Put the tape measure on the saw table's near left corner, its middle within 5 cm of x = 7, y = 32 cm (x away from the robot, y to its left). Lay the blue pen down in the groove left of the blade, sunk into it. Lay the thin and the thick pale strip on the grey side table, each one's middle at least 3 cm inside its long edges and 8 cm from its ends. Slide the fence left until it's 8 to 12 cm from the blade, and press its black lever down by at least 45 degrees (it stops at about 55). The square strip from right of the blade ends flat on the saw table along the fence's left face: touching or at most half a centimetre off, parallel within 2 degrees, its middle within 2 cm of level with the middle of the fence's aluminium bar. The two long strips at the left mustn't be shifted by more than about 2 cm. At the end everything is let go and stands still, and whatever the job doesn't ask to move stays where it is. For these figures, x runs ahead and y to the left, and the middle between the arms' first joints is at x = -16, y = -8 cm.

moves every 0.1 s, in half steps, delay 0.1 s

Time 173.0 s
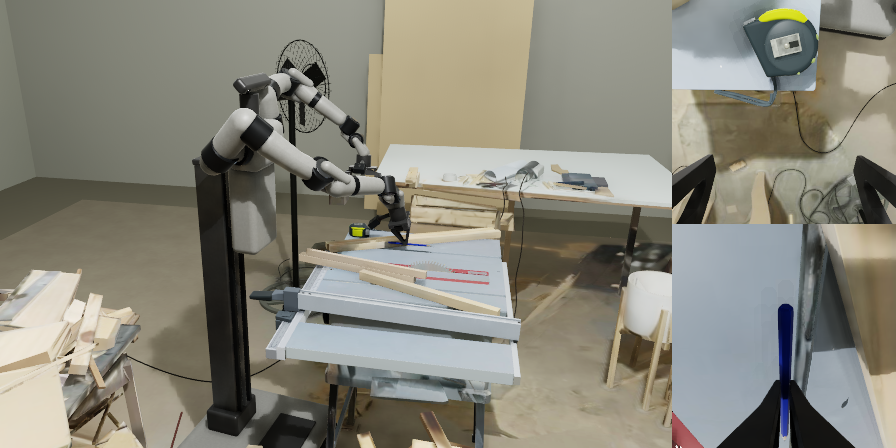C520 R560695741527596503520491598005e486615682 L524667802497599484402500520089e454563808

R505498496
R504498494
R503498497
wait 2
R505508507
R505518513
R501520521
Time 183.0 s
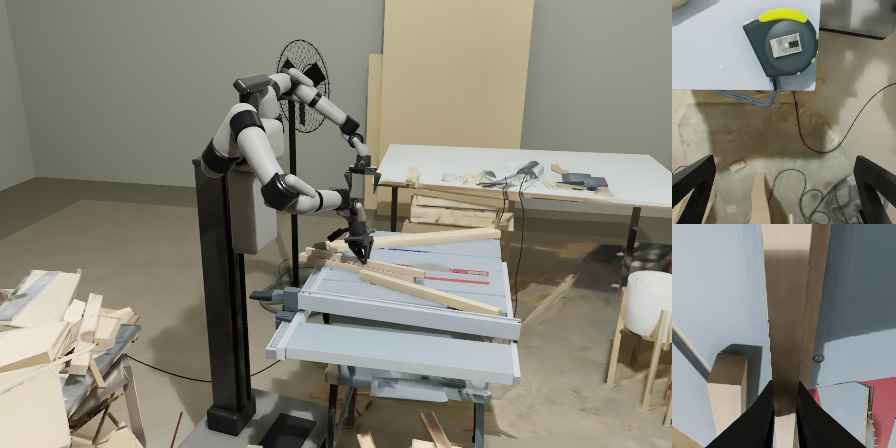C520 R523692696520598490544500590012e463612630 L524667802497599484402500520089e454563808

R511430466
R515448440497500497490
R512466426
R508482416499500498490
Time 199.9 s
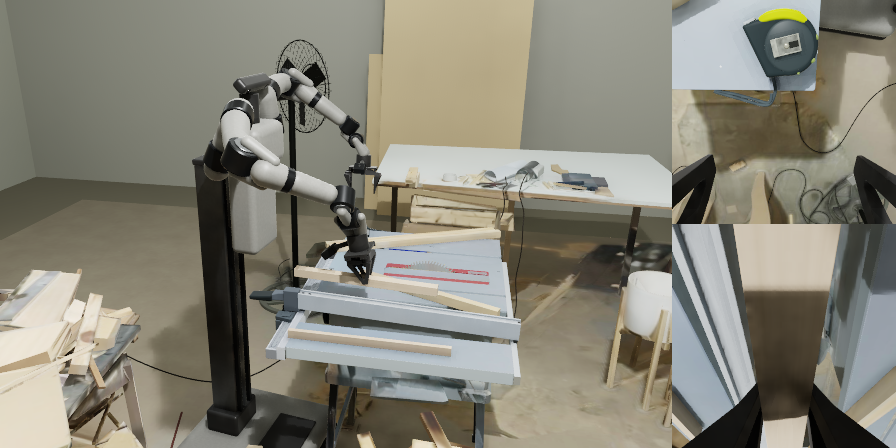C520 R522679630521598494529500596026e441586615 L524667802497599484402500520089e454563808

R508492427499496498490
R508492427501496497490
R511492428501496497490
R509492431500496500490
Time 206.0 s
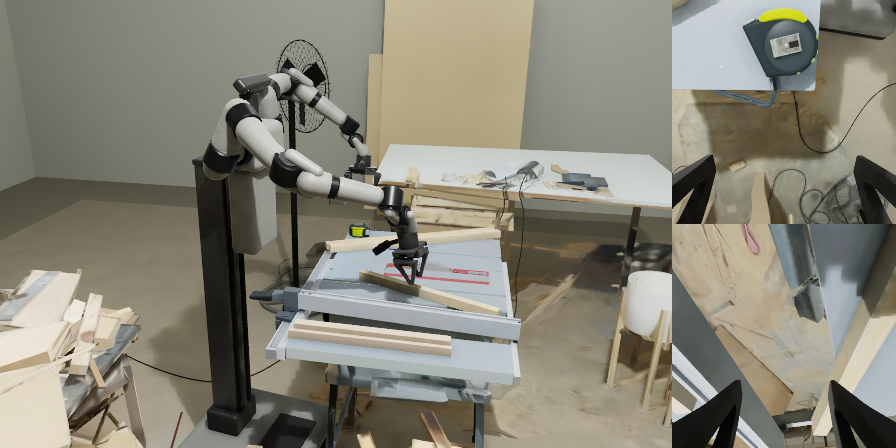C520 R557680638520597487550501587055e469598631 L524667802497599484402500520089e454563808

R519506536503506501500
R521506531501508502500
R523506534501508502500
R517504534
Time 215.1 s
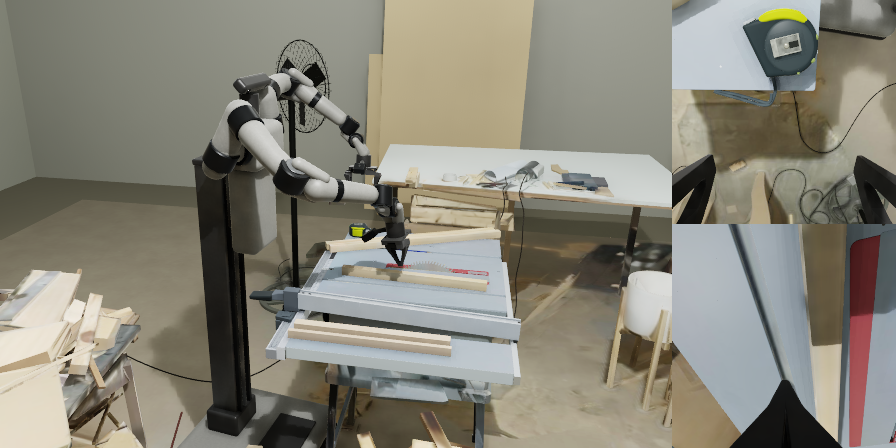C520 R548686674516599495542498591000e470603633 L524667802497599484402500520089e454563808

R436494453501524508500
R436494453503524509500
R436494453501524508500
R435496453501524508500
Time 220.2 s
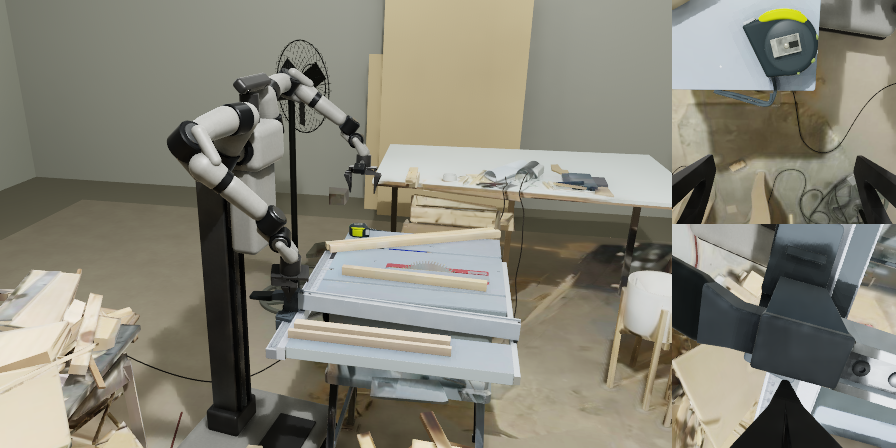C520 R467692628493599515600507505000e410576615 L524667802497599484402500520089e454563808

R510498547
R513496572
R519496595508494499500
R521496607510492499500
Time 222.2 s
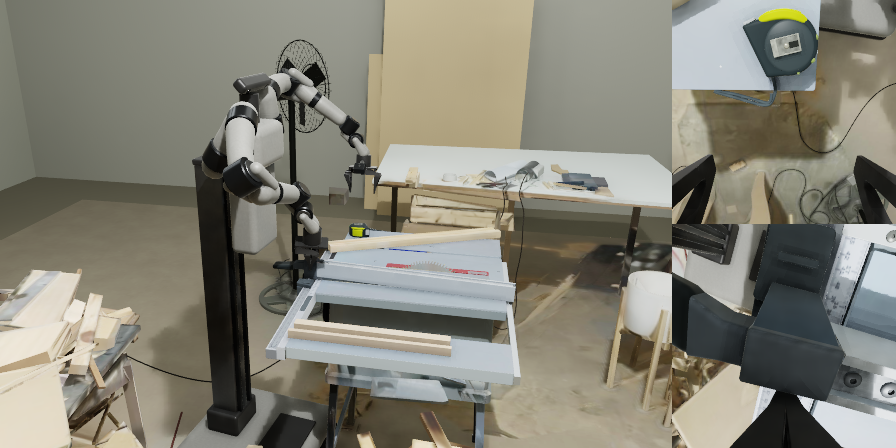C520 R480693683493599513600507503000e442599616 L524667802497599484402500520089e454563808

R503492537506496500500
R503492533504496499500
R501492534
R501494534506496500500
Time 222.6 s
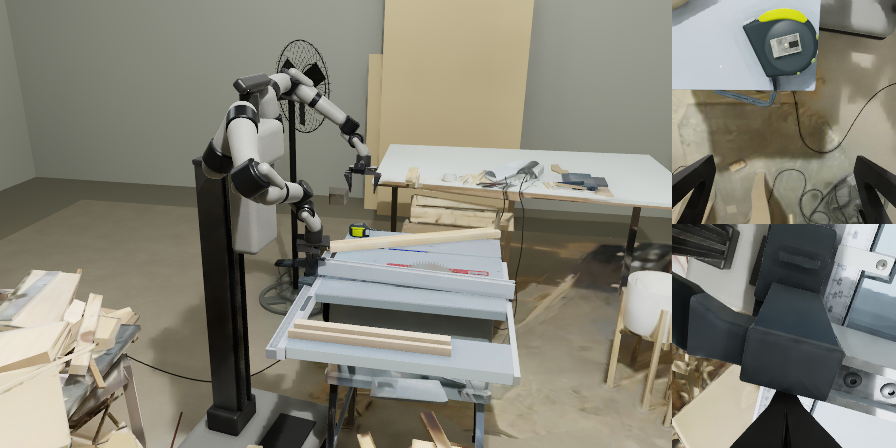C520 R480693686493599512600507503000e447601618 L524667802497599484402500520089e454563808

R501494532506496500500
R501494532507498502500
R499494532507498502500
R499494526507498502500e515496507
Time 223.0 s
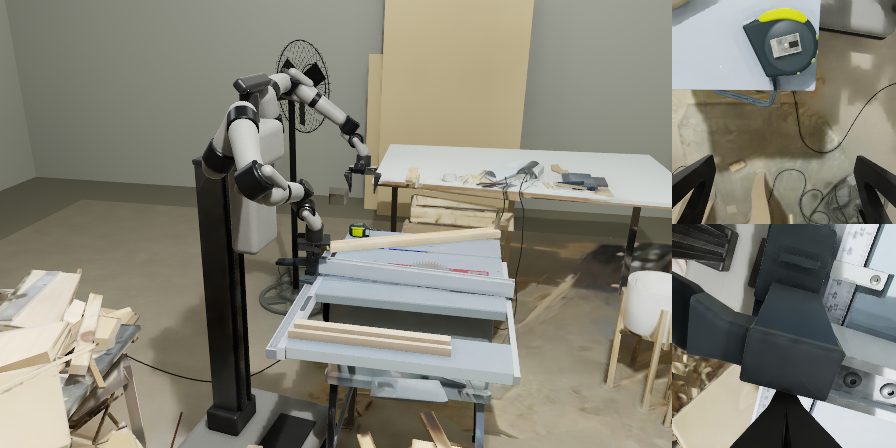C520 R481693689493599513600507504000e449602619 L524667802497599484402500520089e454563808

R497494522506498500500e513492506
R498494518504496501500
R500494517
R498494518504496501500
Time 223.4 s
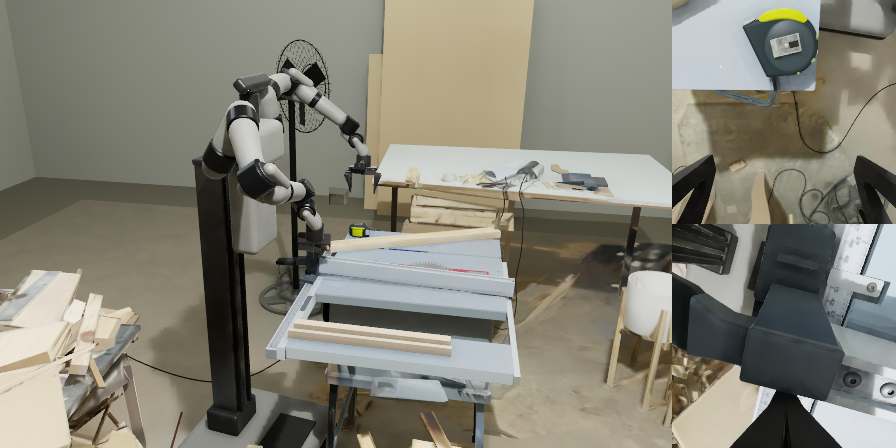C520 R481693690493599513600507503000e450601620 L524667802497599484402500520089e454563808

R499494515
R499494515
R497494516
R489476506
R480458497
R462452507
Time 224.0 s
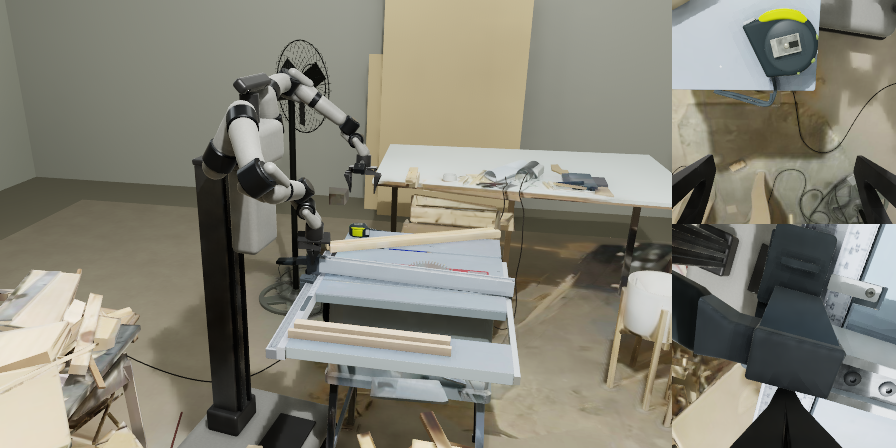C520 R480690691493599515600506505000e450600620 L524667802497599484402500520089e454563808

R452462513
R449478531
R453488542e527524516
R460508542e533534520
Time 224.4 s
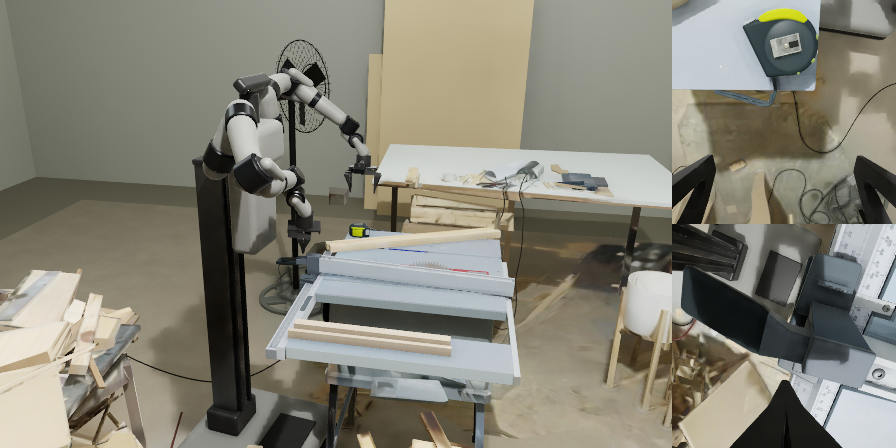C520 R472683695494599515600506505000e449598619 L524667802497599484402500520089e454563808

R465522534
R482534515
R487542500
R500540494
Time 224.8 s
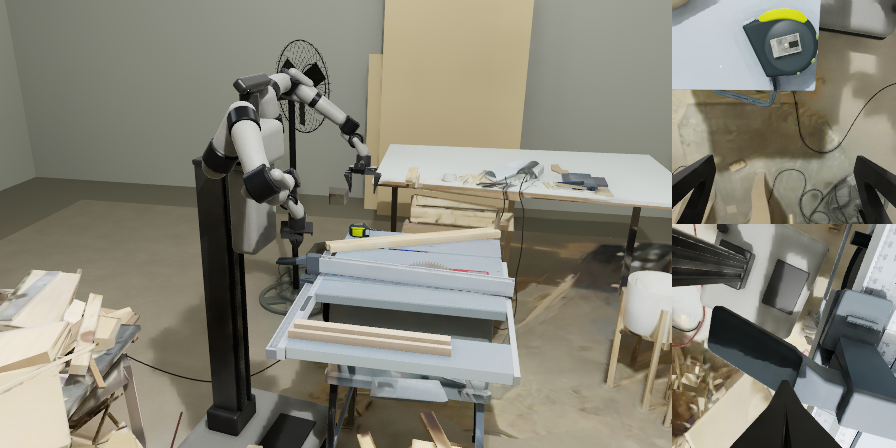C520 R467688701492598516600507506000e453605623 L524667802497599484402500520089e454563808

R502538495e506506506
R504538499501502496500e509508507
R507538495497502492500
R506524494
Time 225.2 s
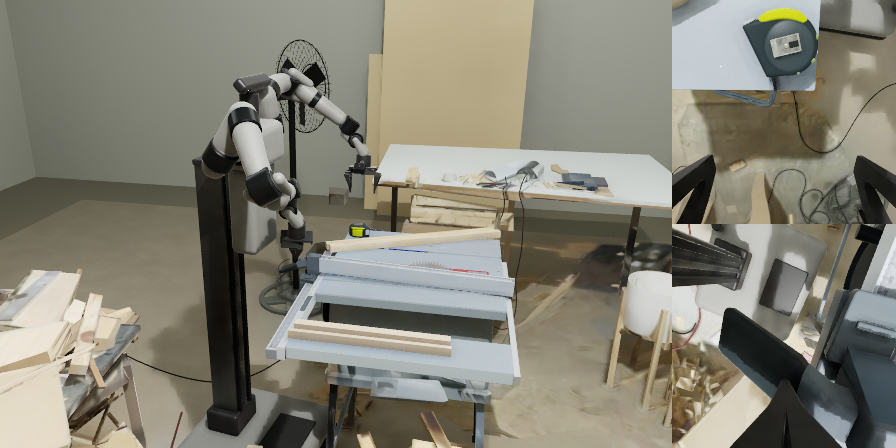C520 R467695701494599516600505505000e454608624 L524667802497599484402500520089e454563808

R510522492498502494500
R514524491497502492500
R516526490497502491500
R514516491495500493500
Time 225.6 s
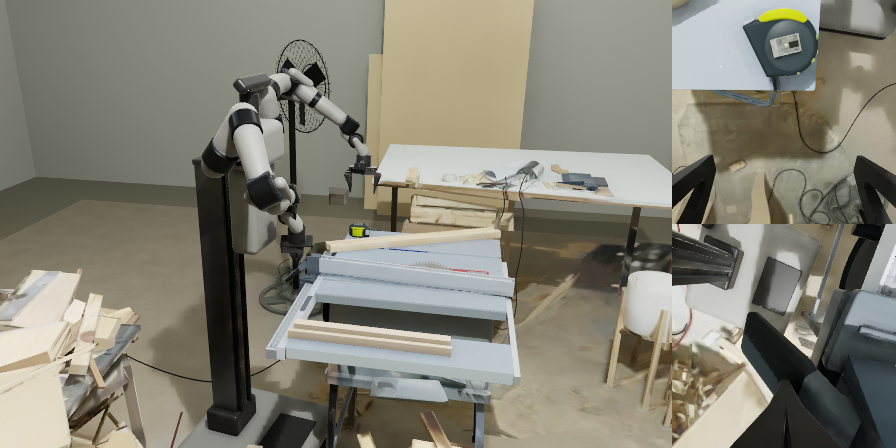C520 R468699701497599515600502505000e454611624 L524667802497599484402500520089e454563808

R517510490496500495500
R518508491
R519510489498502494500
R521510488498502494500
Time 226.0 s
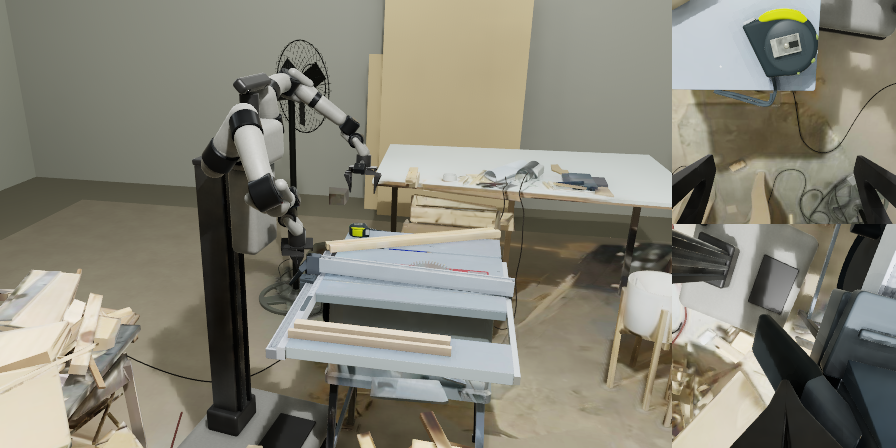C520 R468701701498599515600501505000e454612625 L524667802497599484402500520089e454563808

R523510488497502492500
R526508489497502492500
R523506488495502493500
R521504488496502495500
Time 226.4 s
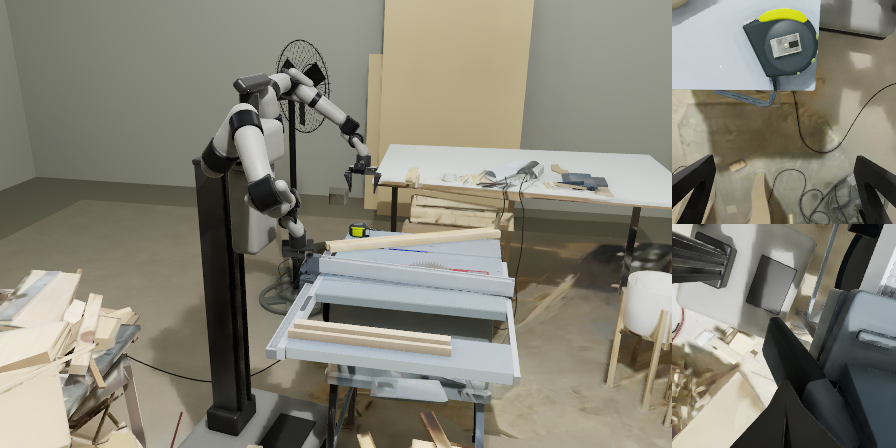C520 R469702701499599515600500506000e454612625 L524667802497599484402500520089e454563808

R521502488498502494500
R519502489498502494500
R519502489498502494500
R520500491498502494500
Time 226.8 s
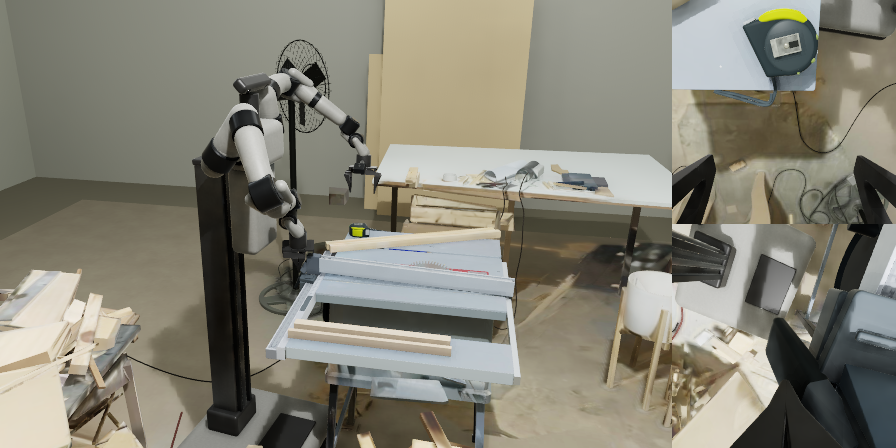C520 R469703701499599515600500506000e455612625 L524667802497599484402500520089e454563808

R518500491498502494500
R520500491498502494500
R518500491498502494500
R507480495499502498500
R494460500500500500500
R489438500501500504500
R485432499501502508500
R492430488499502509500
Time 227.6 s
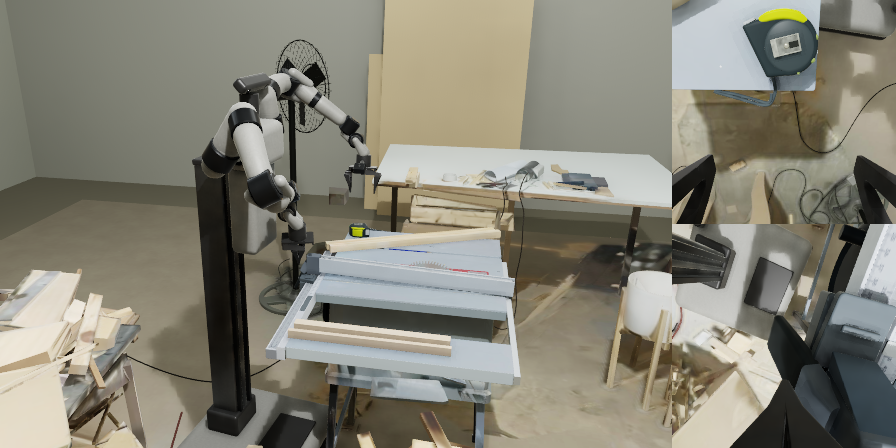C520 R469694701500599516600499506000e454608624 L524667802497599484402500520089e454563808

R498430484499500509500
R508432474499502509540
R515434471500502506540e480398490
R518442466501502508540e473394495
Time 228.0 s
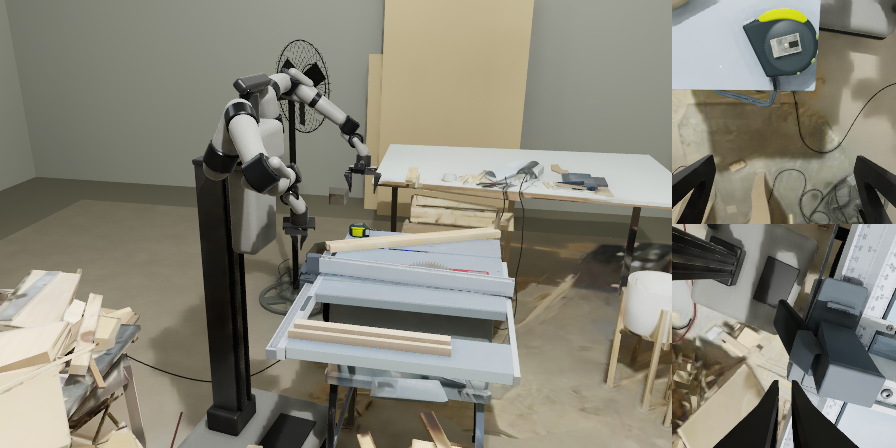C520 R470681698496599516600503506018e452596622 L524667802497599484402500520089e454563808

R525446462498500507540
R517468475499502503540
R501486491499502503533
R490498501501500504516
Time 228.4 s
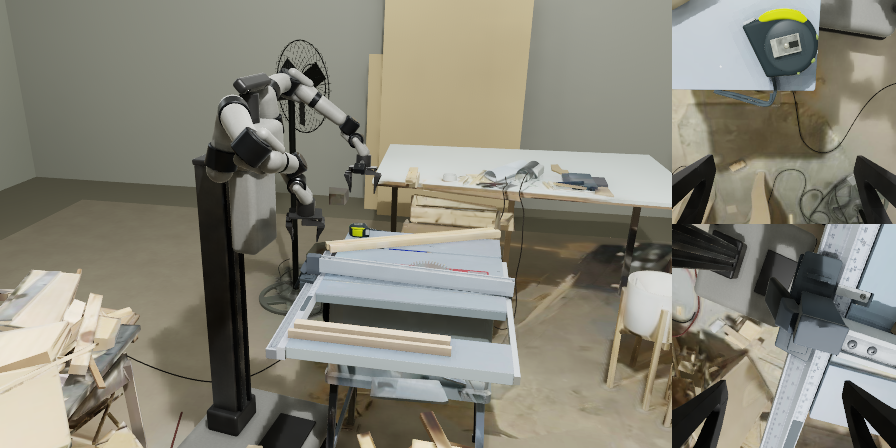C520 R475673693494599515600505505078e447581621 L524667802497599484402500520089e454563808

R490498501501500504506
R492498501
R491498503
R492500501
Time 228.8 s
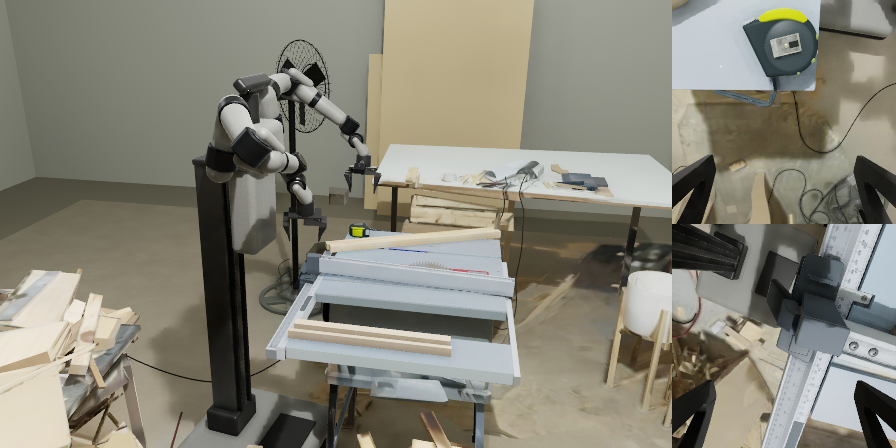C520 R474673693494599515600505506088e447581621 L524667802497599484402500520089e454563808

R494500500
hold
hold
hold
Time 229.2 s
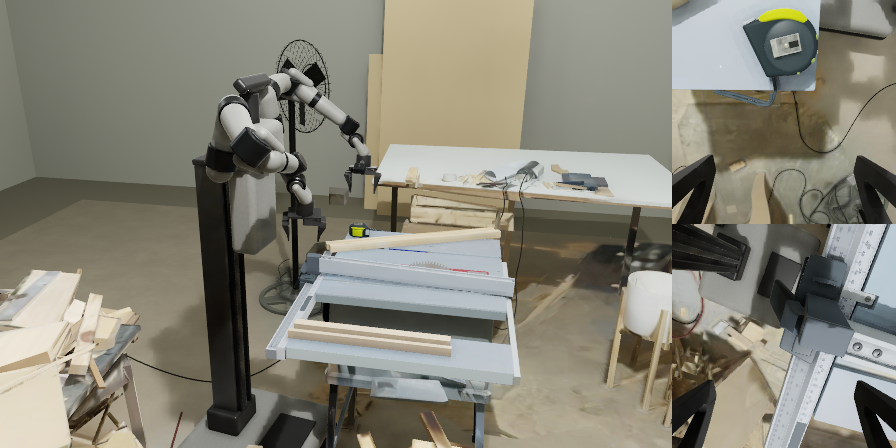C520 R474672693493599516600506505088e447581621 L524667802497599484402500520089e454563808

hold
hold
hold
hold
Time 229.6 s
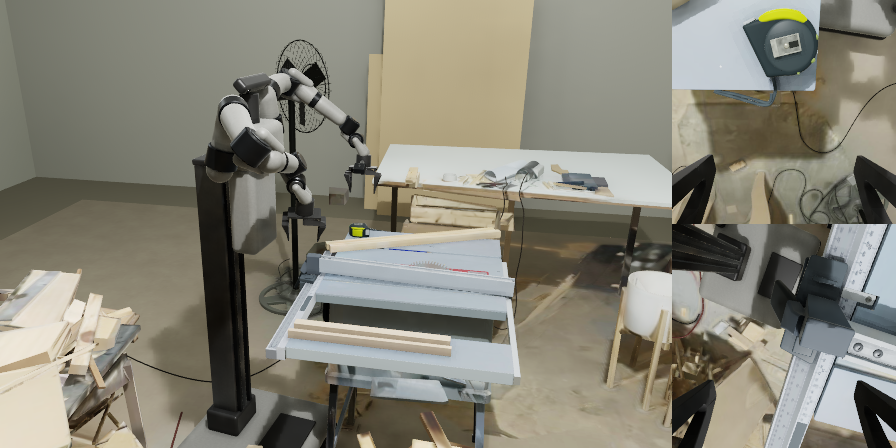C520 R474672693493599516600506505088e447581621 L524667802497599484402500520089e454563808

hold
hold
hold
hold
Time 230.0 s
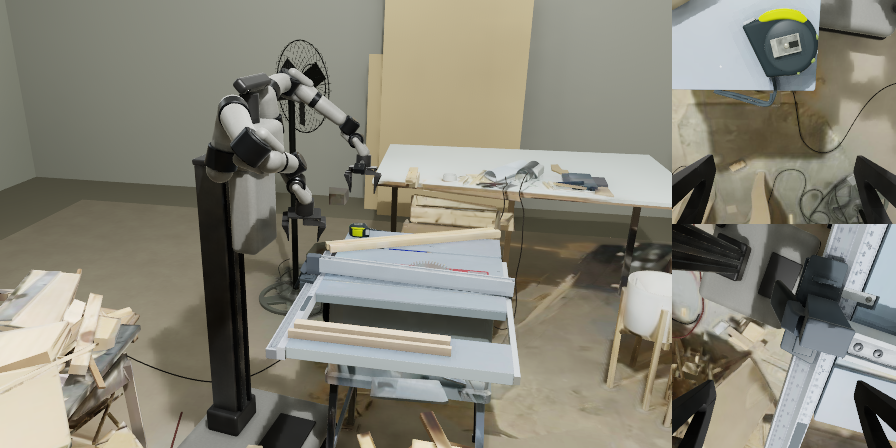C520 R474672693493599516600506505088e447581621 L524667802497599484402500520089e454563808

hold
hold
hold
hold
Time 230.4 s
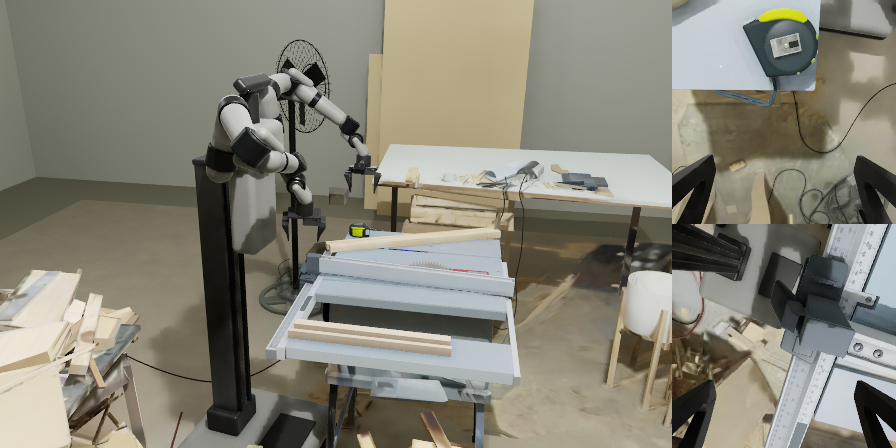C520 R474672693493599516600506505088e447581621 L524667802497599484402500520089e454563808

done
